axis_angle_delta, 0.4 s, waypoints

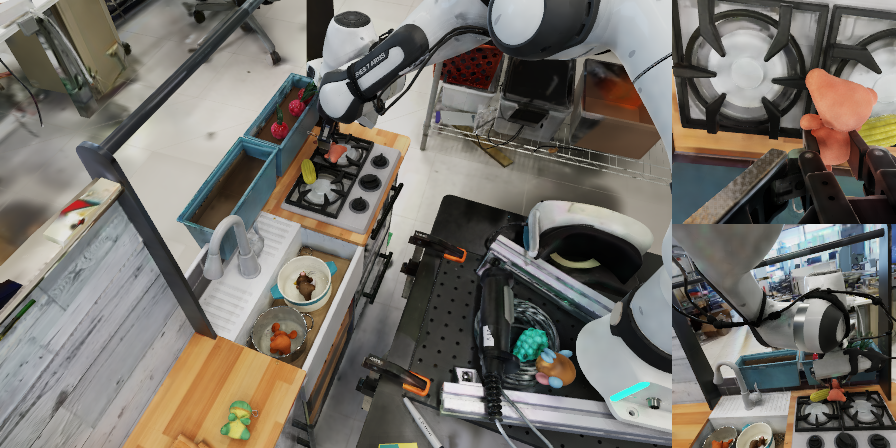R 659 -342 215, 17 0 -99, -18 98 -3, 26. Camera 286 422 1017, 25 -55 -80, -91 -41 0

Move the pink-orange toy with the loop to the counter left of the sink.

position: -4.7 14.3 -0.4; rotation: 0.07 0.13 -0.99 11.8; gripper: 0.0
